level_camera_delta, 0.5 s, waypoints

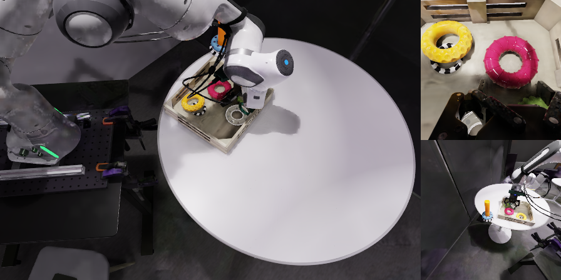R 65 807 600, -38 86 35, 66 -1 75, 88. Camera 826, 0 89 45, 100 0 0

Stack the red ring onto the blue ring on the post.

R491508508500499501500
